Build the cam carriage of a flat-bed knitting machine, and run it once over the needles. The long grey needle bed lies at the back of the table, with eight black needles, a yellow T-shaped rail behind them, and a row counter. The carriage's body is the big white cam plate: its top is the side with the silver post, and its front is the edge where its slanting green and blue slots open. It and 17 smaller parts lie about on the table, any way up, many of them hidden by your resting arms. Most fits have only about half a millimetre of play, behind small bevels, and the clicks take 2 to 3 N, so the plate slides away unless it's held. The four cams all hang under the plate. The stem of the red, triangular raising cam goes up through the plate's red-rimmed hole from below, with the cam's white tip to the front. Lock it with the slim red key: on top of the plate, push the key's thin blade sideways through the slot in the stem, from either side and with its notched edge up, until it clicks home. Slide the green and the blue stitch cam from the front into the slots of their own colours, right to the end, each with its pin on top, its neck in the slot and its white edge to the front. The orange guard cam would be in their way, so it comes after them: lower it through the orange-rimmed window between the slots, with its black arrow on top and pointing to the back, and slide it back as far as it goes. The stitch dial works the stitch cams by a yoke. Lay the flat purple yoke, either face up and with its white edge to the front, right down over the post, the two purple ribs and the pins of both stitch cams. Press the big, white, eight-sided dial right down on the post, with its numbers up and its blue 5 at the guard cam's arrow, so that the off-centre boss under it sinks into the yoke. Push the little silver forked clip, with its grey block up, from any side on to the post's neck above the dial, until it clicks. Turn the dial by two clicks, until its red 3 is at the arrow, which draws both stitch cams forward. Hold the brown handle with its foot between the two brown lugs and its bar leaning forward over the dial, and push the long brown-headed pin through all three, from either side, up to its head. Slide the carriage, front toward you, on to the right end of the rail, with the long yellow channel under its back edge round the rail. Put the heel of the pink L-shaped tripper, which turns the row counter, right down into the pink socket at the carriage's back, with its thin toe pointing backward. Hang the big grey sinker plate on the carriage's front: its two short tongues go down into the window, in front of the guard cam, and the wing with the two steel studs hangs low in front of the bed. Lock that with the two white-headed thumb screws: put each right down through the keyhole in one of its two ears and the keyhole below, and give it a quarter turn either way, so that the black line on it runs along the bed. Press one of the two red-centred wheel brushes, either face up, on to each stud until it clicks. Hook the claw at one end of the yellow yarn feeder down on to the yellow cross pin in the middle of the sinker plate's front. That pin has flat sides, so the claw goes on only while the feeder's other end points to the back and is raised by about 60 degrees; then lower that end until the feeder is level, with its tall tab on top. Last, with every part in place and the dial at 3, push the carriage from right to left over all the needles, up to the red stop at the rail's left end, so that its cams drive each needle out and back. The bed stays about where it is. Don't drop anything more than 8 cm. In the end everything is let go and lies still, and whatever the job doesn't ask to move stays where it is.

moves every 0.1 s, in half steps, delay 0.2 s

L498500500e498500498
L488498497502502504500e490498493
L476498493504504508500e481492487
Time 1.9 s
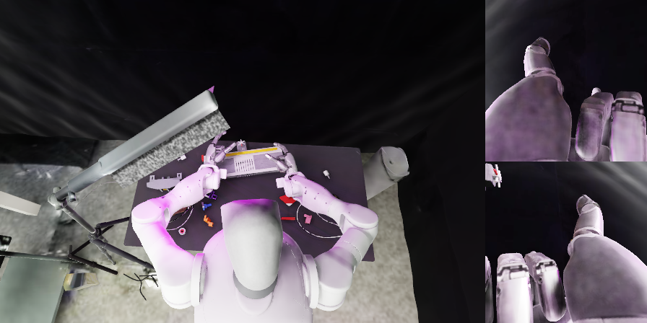C566 R534790391412503547457451424096e610747295 L488777399585485551460545580096e416744298

L463498488505506512500e473490483
L453498481507508518500e465486474
L443500477509508523500e460482468
L435502472509510526500e456478464
L430504466506512530500e452474457
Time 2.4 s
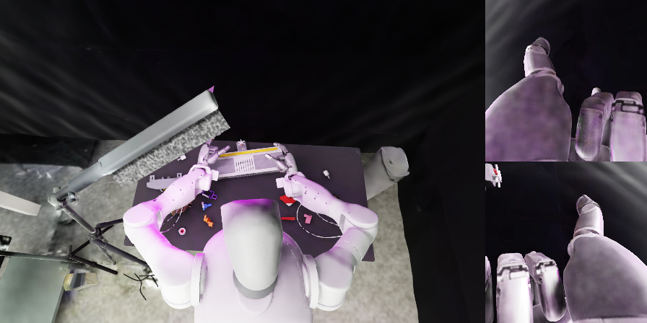C566 R534790391412503547457451424096e610747295 L480777396589493545460536584096e409742293

L422508462506512534500e451470449
L416512455504512538500e451466445
L411516449502510544500e453462439
L403518443501510548500e456458434
L397522438499510550500e460454432
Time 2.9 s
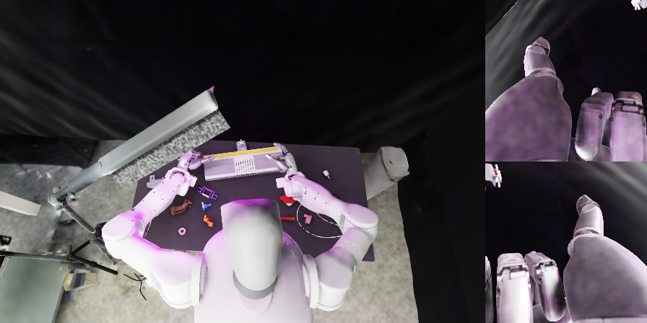C566 R534790391412503547457451424096e610747295 L460779385592520534462518591096e397734281

L391524436497510554500e466450430
L385524432493508556500e472448428
L380520429493504558500e478446427
L376518427491504558500e484446429
L376512427489502557500e490448431
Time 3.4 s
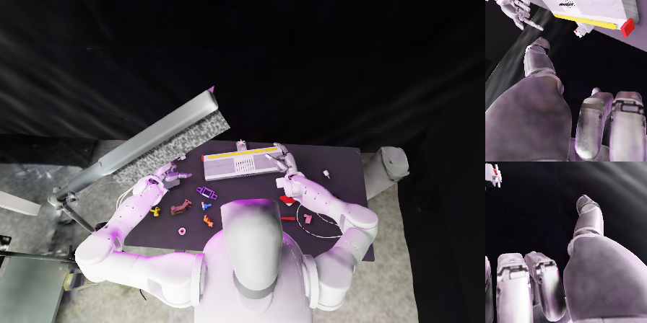C566 R534790391412503547457451424096e610747295 L433785367573563525466502594096e388722263

L378504429489500555500e495450436
L380498431489500553500e501450440
L385494432489500551500e505454446
L395488438489498548500e507458450
L407484445492496542500e508462456
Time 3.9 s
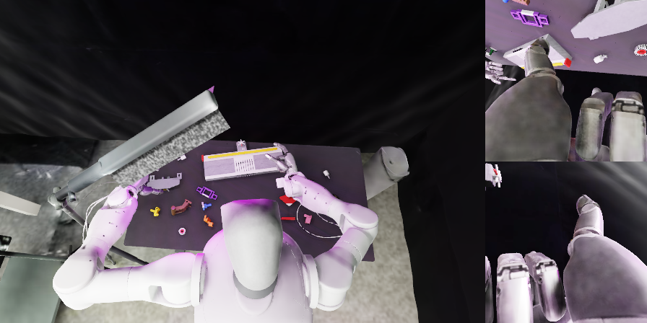C566 R534790391412503547457451424096e610747295 L401788348531594515470495595096e386708246

L420482452492498536500e510468464
L436482461495498528500e509476472
L455484474497498520500e507482480
L475492485497498512500e505490490
L490496493e502496496
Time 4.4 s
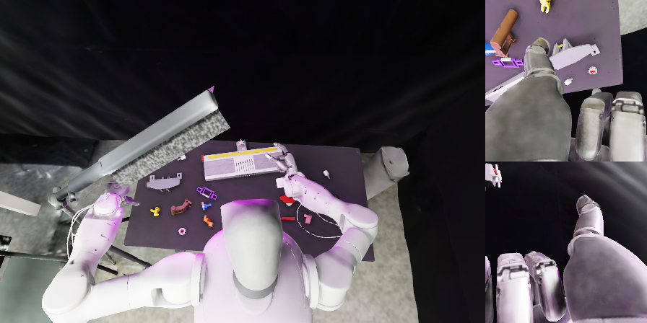C566 R534790391412503547457451424096e610747295 L380784336499600509471491595096e388700236

hold
hold
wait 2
R504500498e502500498
R514498497502498496500e510496493
R528496492507496490500e519492485
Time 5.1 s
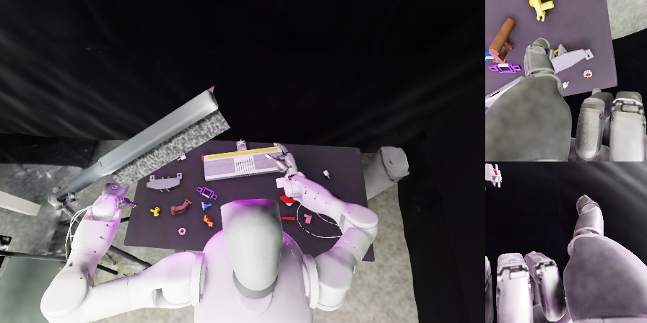C566 R534790391412503547457451424096e611747294 L377783334495600508470491595096e389699235

R541494488507494486500e529488478
R553496483509490482500e536484470
R565496475509490476500e542480462
R576498470510490470500e547474454
R584498464510488466500e547470448
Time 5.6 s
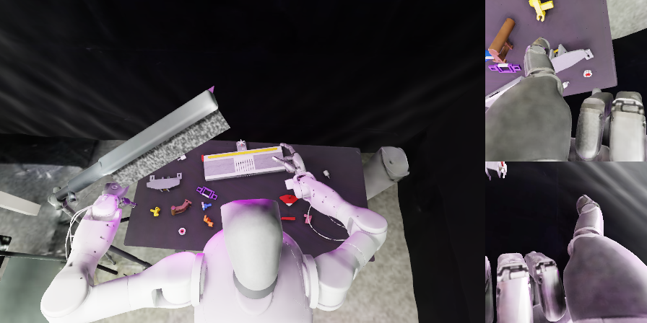C566 R544789387410512542457462418096e617744289 L377783334495600508470491595096e389699235

R592502457508486462500e547466442
R599506449506486458500e545460436
R605510444505488452500e544456432
R611512440503488448500e538452430
R620512436499488446500e532450428
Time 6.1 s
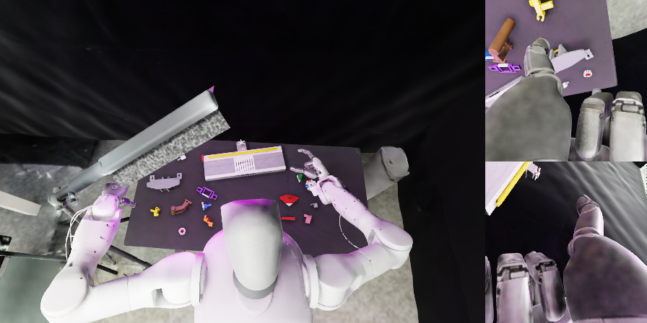C566 R567790375415540533458484410096e629735274 L377783334495600508470491595096e389699235

R624512433497490444500e526446425
R628510429495492442500e520444425
R630504427493494440500e514444427
R632498427493494440500e506444428
R628494429491496443500e502448434
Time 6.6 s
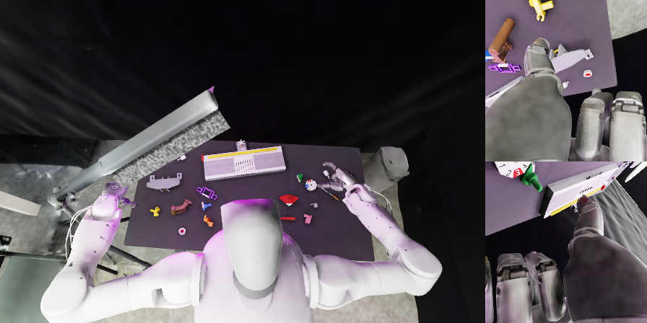C566 R599794357444580523465503406096e636721255 L377783334495600508470491595096e389699235

R622488430489500445500e495448440
R614482436491500449500e493452446
R603478441492500456500e490458453
R587476449492502462500e490464459
R568478458492502468500e490472469
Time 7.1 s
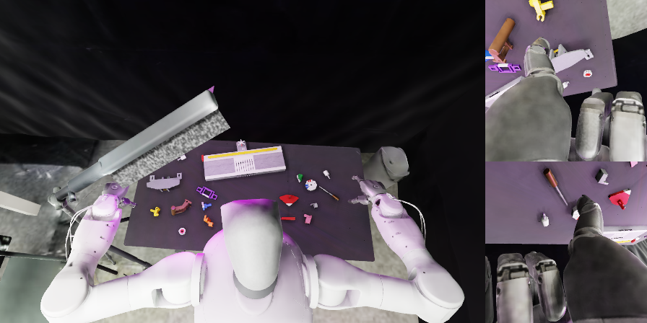C566 R631791339490598515472512405096e636708239 L377783334495600508470491595096e389699235

R550482471495500476500e493480478
R529490484497500488500e495488488
R510496493e498496496
hold
hold
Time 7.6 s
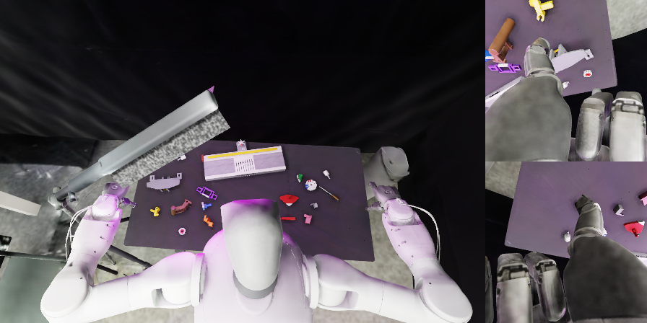C566 R645787331512599510474513404096e634702233 L377783334495600508470491595096e389699235

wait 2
R483508509500498502500e504504508
R438530531501490510500e510520531
R379558552501482524500e515542557
R327578557500478536500e516562577
R291584549500476542500e509578585
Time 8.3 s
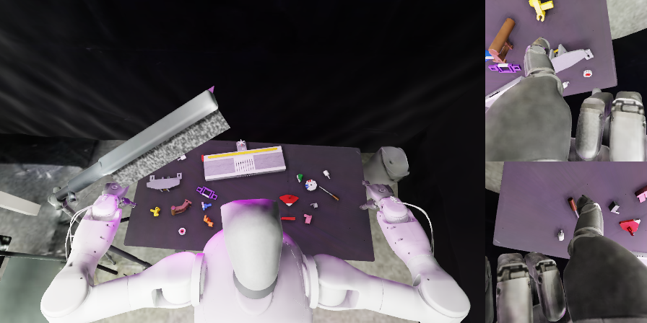C566 R636791335506599510478511403096e635706237 L377783334495600508470491595096e389699235

R272578534497478548500e499592584
R273564518495482550500e488596573
R298548501494486546500e481594555
R342530492494492538500e478576537
R404514493497496522500e485544519
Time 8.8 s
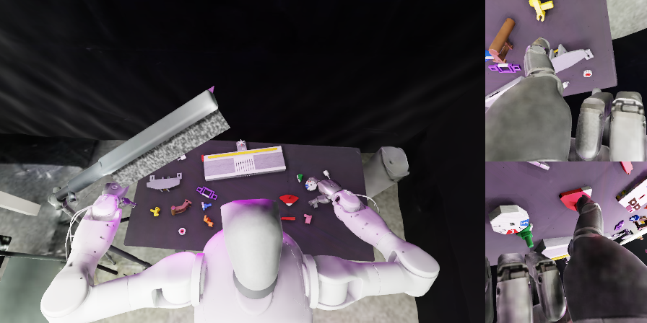C566 R581810344464593506494504400096e636726257 L377783334495600508470491595096e389699235

R464504496500500508500e494518508
R494500500
hold
hold
hold
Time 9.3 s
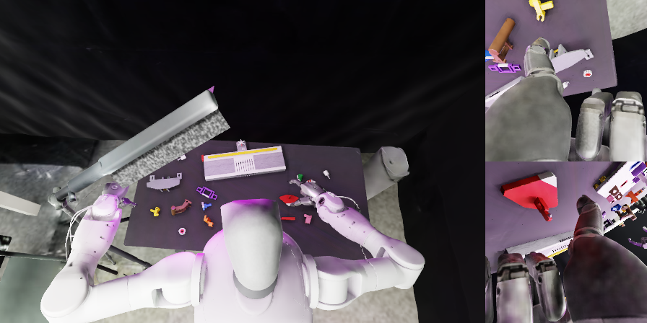C566 R564813343451587503496501400096e633735261 L377783334495600508470491595096e389699235

R498504502500500500486
R496510500500500500486
R494512500500500500480
R494514500500500500487
R494514500500500500481
R496512498500500500487
R498508498500500500495
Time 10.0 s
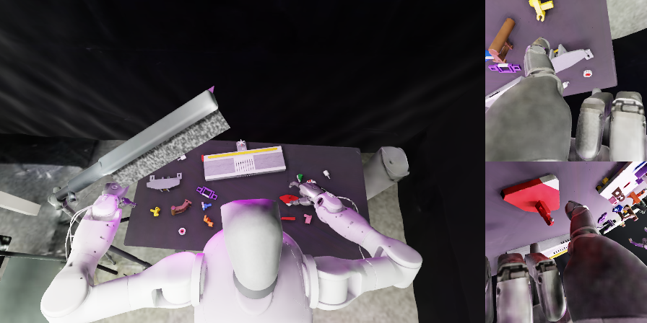C566 R562815343451587503496501400063e632737262 L377783334495600508470491595096e389699235

R498508500500498500487
R496508500500498500486
R496508498500500500495
R496508498500500500490
R496508500500500500489
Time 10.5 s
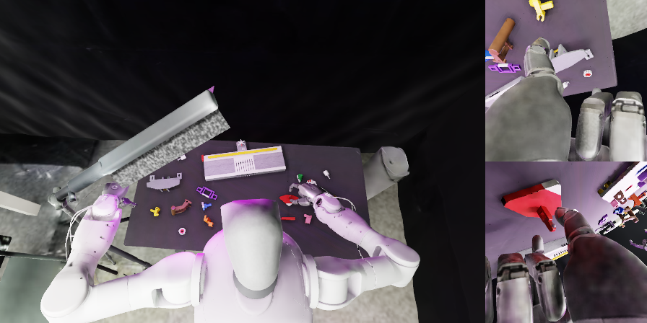C566 R562818343451587503496501400038e631739262 L377783334495600508470491595096e389699235

R496508500
R496508500
R496506500
R498504500
R498504498
